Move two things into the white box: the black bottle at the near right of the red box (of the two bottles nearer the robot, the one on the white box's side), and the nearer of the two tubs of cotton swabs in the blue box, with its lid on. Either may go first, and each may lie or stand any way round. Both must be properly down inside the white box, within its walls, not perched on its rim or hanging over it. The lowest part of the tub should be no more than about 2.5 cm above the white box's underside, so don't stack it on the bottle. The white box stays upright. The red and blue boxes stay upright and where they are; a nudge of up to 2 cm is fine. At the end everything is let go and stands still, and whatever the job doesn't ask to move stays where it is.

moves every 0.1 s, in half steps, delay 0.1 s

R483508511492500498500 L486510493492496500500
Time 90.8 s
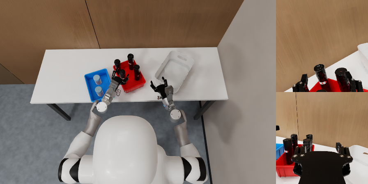C564 R525750396465500594406505465072e571753257 L471741407543493590589522459072e407750274

R465516524484500495500 L469520488482490499500
R450514531480500495500 L453528481474486500500
R448516535478500495500 L446530475472484500500
R444516538478500493500 L442530473470484500500
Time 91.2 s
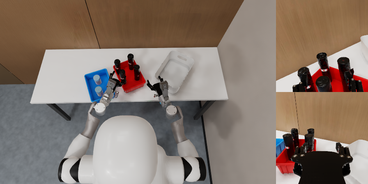C564 R519755401466514593406504465072e567754263 L464746404536507593592516463072e405750270

R446514537478500493500 L442534473470484500500
R444512538478500495500 L442530473470484502500
R444514538478500495500 L444532473470484500500
R448512533480500495500 L442528475472484500500
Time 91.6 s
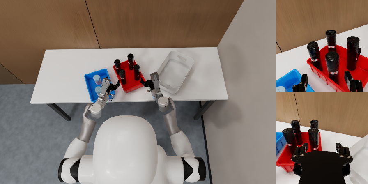C564 R508760408468533589406502465072e560754275 L453754399525529592595509471072e404750265

R456508529484500495500 L442532473470482500500
R467504522488500497500 L444530473470482500500
R477502515492500498500 L446528475470484498500
R483504511494500500500e498490526 L445528477470484500500
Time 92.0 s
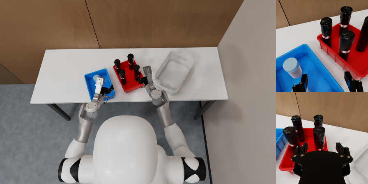C564 R500762414469544584406501465072e553752286 L440763392513553584598503483072e407751264

R485506509494500500500e501490524 L447524481474484500500
R495504508 L469510490484490499500
R492502506496500498500 L473510492486490499500
R490504507494500498500 L469516488484490499500e499498514
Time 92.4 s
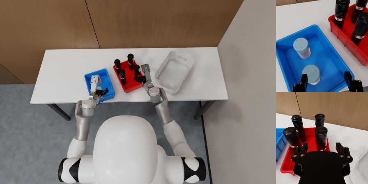C564 R498763415469547583406500465072e552751289 L431767389506565576600501491072e410752267

R488500505 L475512491488492499500e475490512
R490502505498500498500 L476508495492494502500
R490504505496500498500e507490516 L482508495492496502500
R494502504e513492515 L484510493490496501500e465484512
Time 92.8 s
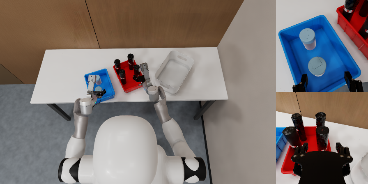C564 R496764416469550581406499465072e552750291 L427769387503571571600499496072e407751269

R502500504 L482508495492496502500
L486504499
L492506496494498500500e480490505
L488508495492498500500e475488510
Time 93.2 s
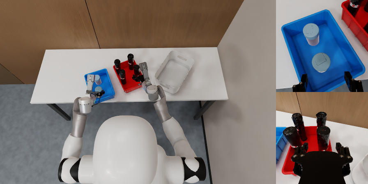C564 R496764416470550581406500465072e553749293 L425770386502574567600499498072e404749270

L486502499
Re514496505 L492504498498498500500
Re516494505 L492506496496498500500
L494504496e480488505
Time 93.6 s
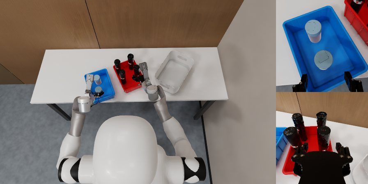C564 R496764416470550581406500465072e554749293 L424772385501576565600499500072e400748271

L496500500e480488505
L496500502
hold
hold
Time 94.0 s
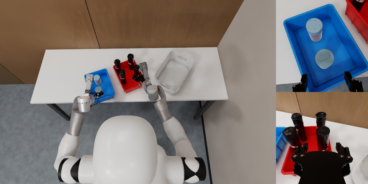C564 R496764416470550581406500465072e554749293 L423772385500576565600500500072e399747271

hold
hold
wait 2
R495512518 L501518514
R488522535 L502534528
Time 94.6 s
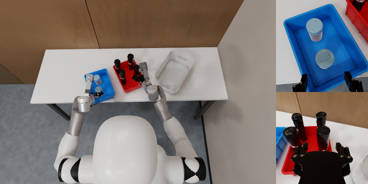C564 R496765418470550581406500465072e554748295 L423773386500576565600500500072e398746273

R481528543 L500544534
R479530547 L500546538e468472532
R482526541 L500540532e468470532
R484520533e492476533 L494532526
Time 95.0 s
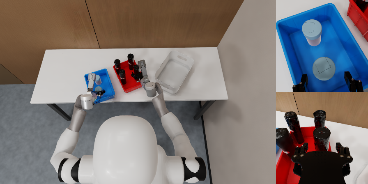C564 R493771427470550581406500466072e551744301 L423782393500576565600500500072e394743277

R488514525e500480526 L499522520
R495510520 L499518516
R497506510500500500460 L501508510500500500460
R492502502500498500460 L502502504500500500460e487488509
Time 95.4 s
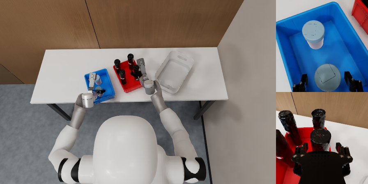C564 R493774431470550581406500466066e550742305 L423785396500576564600500500066e393741280

R492500498500498500460 L504500500500500500460e484486507
R496498498500498500460 L496500500500500502460
R496498498500498502460e512494505 L500500500500500500460
R496498498500498502460e512494507 L500500500500500500460
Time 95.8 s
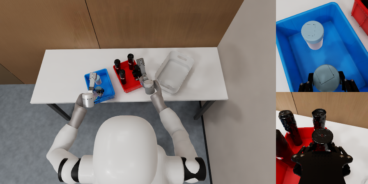C564 R492774431469550581406499465042e550741305 L423785397500576565600500500048e391739281

R500474502 L504472496500500494490
R498446502 L508444494499500488490
R496408504 L512410495503500482490e476480503
R498390504 L516394493503500478490e472474506
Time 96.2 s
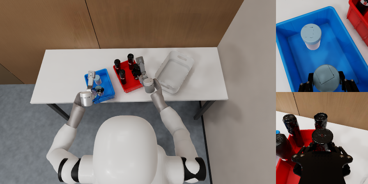C564 R491765430469552580407500464042e552739307 L426777395507577563600490500048e391739281

R518396507 L522388497502500474490
R539410510 L536394498504500466490
R545440511 L538420500504500468490e482482507
R533460508 L532446500503500476490e474474506
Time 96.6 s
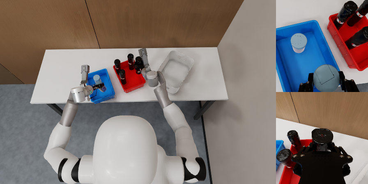C564 R498748432470550581406500465042e555736310 L433757393525573564595468500048e388736282

R522476503e531484508 L520464499501500484490
R518480503e529484508 L520470497501500486490
R512486503 L510482499502498492490
R518478503 L518476499499500488490e486486503
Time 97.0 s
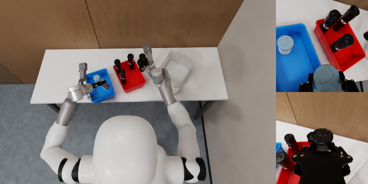C564 R502745433470550581406500465042e559734311 L436751393532570564591459500048e385733283

R532470504 L532464496499500478490e486484503
R524472507 L516472499501500488490
R506488502 L504490500
R494498496 L500496500
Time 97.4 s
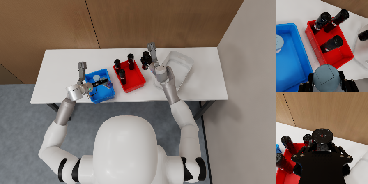C564 R507741434470550581406500465042e562733312 L441747393538567564587451500048e384732283

R492498496 L500496500
R494500496 L500496500
R494500498 L500496500
hold
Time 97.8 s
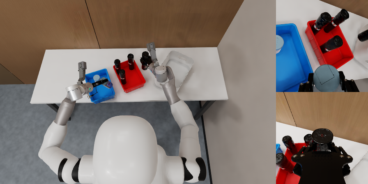C564 R506741433469550581406500465042e562733312 L440747393538567564587451500048e384732283

hold
hold
hold
R522500505500510500490 L516500505499500490490
R545500507500520500490 L533498508501500482490
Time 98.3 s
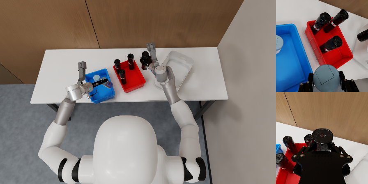C564 R508741434472550582406500467042e562733311 L442746393540566564586449499048e385733283

R555500509500526500490 L549500513500500474490
R559500508500528500490 L557504515498500468490
R561500508500528502490 L561506514498500466490
R563502510498528502490 L563504514498498466490
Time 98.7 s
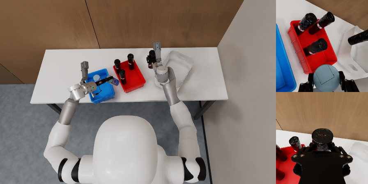C564 R522740436489550586401500487042e559735310 L453745396553555564573431499048e390737284

R563502510498530502490 L563504512498500464490
R563500510500530500490 L563504512498500464490
R563502510500528500490e492496504 L559508514496500466490
R563504510500528502490e496492508 L563506514498500466490
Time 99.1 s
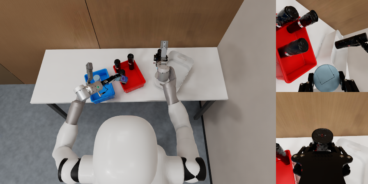C564 R535741438508550586400500509042e555736310 L466744399566540564553415499048e398742284

R567504512500526500490 L565506514498500466490
R565510512500524500490 L567508512498502466490
R561522512500522500490 L565508512498502466490
R557532511498518500490 L565508512496500466490
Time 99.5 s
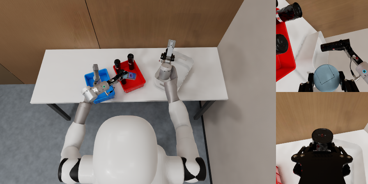C564 R548742441522549584403500525042e555735311 L477743402573524564533405498048e406746285

R551542507498512500490 L559508510496500470490
R547548507500508500490 L553506507498502474490
R544558505 L536506506499502482490
R540564504 L526506504497500488490
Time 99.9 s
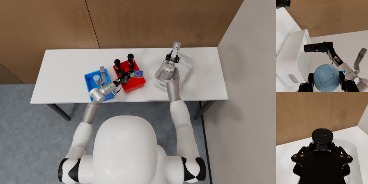C564 R559752443528549582406499533042e557735311 L488743405577508563511401499048e415749286

R538564504 L522502505497500490490
R534560504 L524502503499502490490
R522540501 L516502501500500494490
R514534499 L514504501500500496490
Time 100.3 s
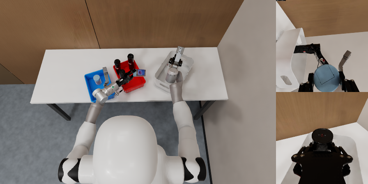C564 R565761444528550582406499533042e559735310 L491743406577504564505400500048e418749287

R512534501 L516502501500502494490
R512534499 L514504499
R508526500 L514502499500500494490
R504522500 L514502499500500494490
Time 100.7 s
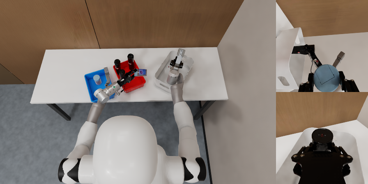C564 R567768444528550582406500533042e560735310 L493742406577501564501400499048e419749287

R502522500 L510506497e494498502
R500520500 L506506498e490496503
R500514498 L504504498
R496512498 L504502498
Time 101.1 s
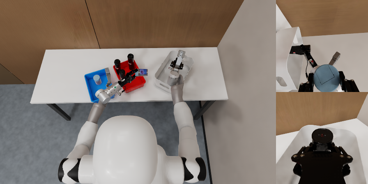C564 R568771444529550582406500533042e560735310 L494743406577500564500400500048e419749287

R496516500
R496514500
R494512498
R494508500
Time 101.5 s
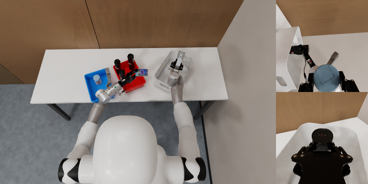C564 R569773444529550582406500533042e560736310 L495743406577500564500400500048e419749287

R494508500
R496506500
R494502500
R494500500
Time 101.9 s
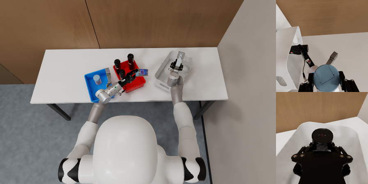C564 R568774444529550582406500533042e559736310 L495743406577500564500400500048e419749287

R496500500
R496500500
R496500500
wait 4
R500500500500500500531
R500500498500500500531
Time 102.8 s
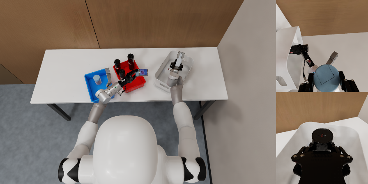C564 R568774444529550582406500533045e559736310 L495743406577500564500400500048e419749287

R500502500500500500526
R502504500498500500509
R493486478498500504500
R483462459500498508500
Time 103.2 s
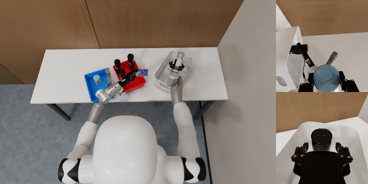C564 R566773443527551582405499532071e560737308 L495743406577500564500400500048e419749287

R481458451501496514500
R477462449501494522500
R469468458502492530500
R468476462500490534500
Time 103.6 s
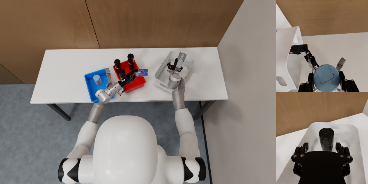C564 R561765435517553583405486528071e562742301 L495743406577500564500400500048e419749287

R466478468500488536500
R468480472500488538500
R468482472500490538500
R466482472500490536500
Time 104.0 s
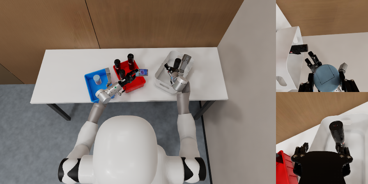C564 R552761428494555583410461520071e563746295 L495743406577500564500400500048e419749287

R462482472500488536500
R464482472500488538500
R464482472498488538500
R464482472498488536500
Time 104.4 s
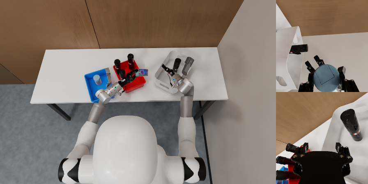C564 R542756422469549581425435511071e560749291 L495743406577500564500400500048e419749287

R464480474500490536500
R462484472500490538500
R462484472500488538500e511506479
R464484472498488538500e521504481
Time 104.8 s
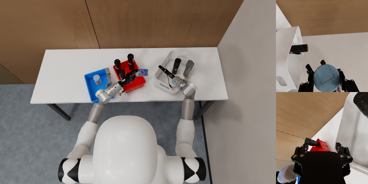C564 R534751417451539578443418505071e557750289 L495743406577500564500400500048e419749287

R470490472498488534500
R466490472498488534500
R462486474498488536500
R460484474498488538500e513504481
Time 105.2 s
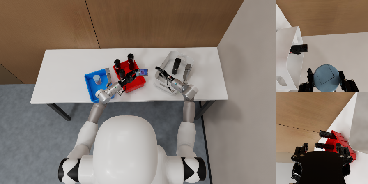C564 R526747411436523573467406501071e559752286 L495743406577500564500400500048e419749287

R452488475498490536500e519504479
R448500477498490528500
R463502486499492518500
R468502494499496510500
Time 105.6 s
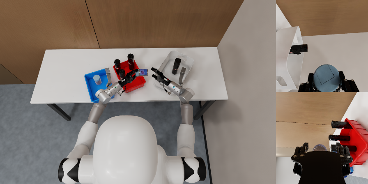C564 R517744407427507568491400500071e559753283 L495743406577500564500400500048e419749287

R464500496498498508500e510500495
R466500496498498508500e516498495
R478506497498498502500
R482504499500498502500
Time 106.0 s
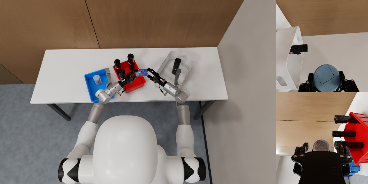C564 R510743406425503566497400500071e559753282 L495743406577500564500400500048e419749287

R482502499500498504500
R482502501
R488500501
R488498501e512498501
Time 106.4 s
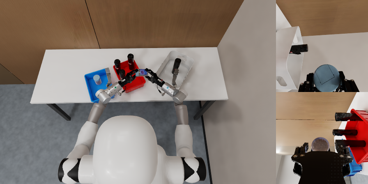C564 R507744406424501566498400500071e558753282 L495743406577500564500400500048e419749287

R488500501500500502500e512498501
R492502498
R494502500
R492502500500500502500
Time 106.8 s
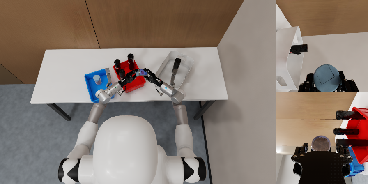C564 R505744406424500565499400500071e559753282 L495743406577500564500400500048e419749287

R494500500500498502460
R498502502498500500460
R500500502500500500460
R500502500500500500460
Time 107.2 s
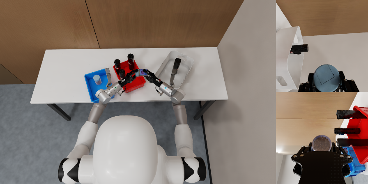C564 R504743406424500565500400500044e558753283 L495743406577500564500400500048e419749287

R502504500498500500460
R502502500498500500460
hold
hold
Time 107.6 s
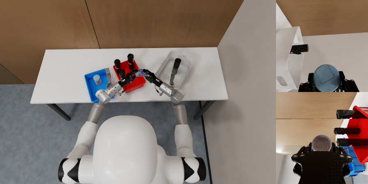C564 R504743406424500565500400500044e558753283 L495744406577500564500400500048e419749287

L500498500500500500525
L498498500500500500525
L500500500500500500521
L500502502500500500505
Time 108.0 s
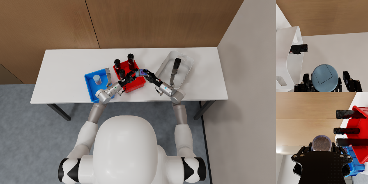C564 R504744406424500565500400501044e559753283 L495743406577500564500400500071e418749287

R524502505499502490490 L487500491
R551504509497504480490 L475498482
R561502516496506470490 L469500478
R557502521496506464490 L471500480
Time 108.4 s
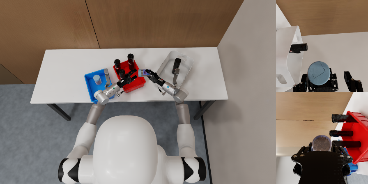C564 R511746407426513567487401504044e563751284 L491742403577500564500400500071e417750285

R549500521496506462490 L479502481
R544502523496506460490 L483502485
R538504524496506460490 L483502487
R538504524496506462490 L483502487
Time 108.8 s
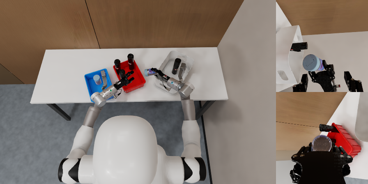C564 R520749411435533568463408510044e568748288 L488742400577500564500400500071e414750281

R540504524496506462490 L483500489
R540504524496506462490 L485500489
R540504524496506462490 L487502491
R540506524494506460490 L490502493
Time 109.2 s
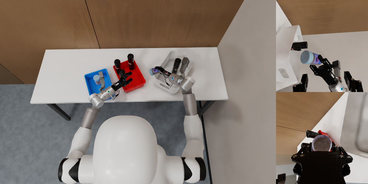C564 R530751416453555569437424517044e571743295 L485742398577500564500400500071e412750279

R540506524494506460490 L494502496
R538504524496506462490
R538510524494506462490
R537514522494506460490
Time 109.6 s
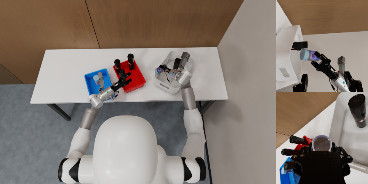C564 R539755420475569567419447524044e571738302 L484742398577500564500400500071e411750278

R537516522494506460490
R533520520494504462490
R535532518494504462490
R537542516494506462490
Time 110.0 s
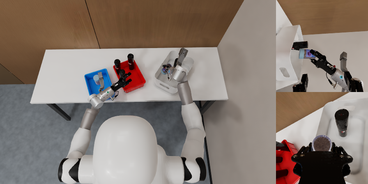C564 R548760424499576565408473530044e570733307 L484742398577500564500400500071e411750278

R531554508494506468490
R524560505494504474490
R518566501495502480490
R514562499497502484490
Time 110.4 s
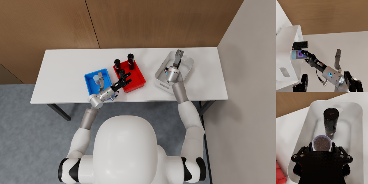C564 R555772426517577561406493535044e569732309 L484742398577500564500400500071e411750278

R506540500497500490490
R502538498
R502536502500500496490
R504534500
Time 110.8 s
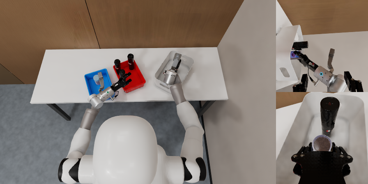C564 R557780426522577560406499535044e568733309 L484742398577500564500400500071e411750278

R498526498
R498520500
R496520500
R496518500
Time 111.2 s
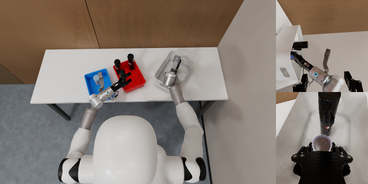C564 R557784426522577560406499535044e567733309 L484742398577500564500400500071e411750278

R496512500
R498512500
R496514500
R498512498
